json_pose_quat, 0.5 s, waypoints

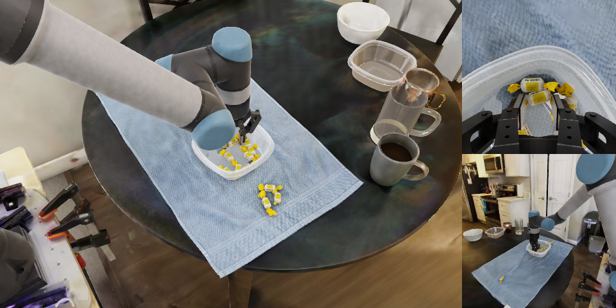R 581 7 30, 1 0 -100, 91 -42 1, 29. Camera 219 -508 768, 35 51 -79, 82 -57 0
{"arm": {"position": [0.581, 0.007, 0.030], "rotation": [0.003, 0.843, 0.539, 0.005], "gripper": 0.029}}

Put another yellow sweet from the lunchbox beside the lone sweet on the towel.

{"arm": {"position": [0.581, 0.007, 0.026], "rotation": [-0.001, 0.845, 0.534, 0.003], "gripper": 0.000}}
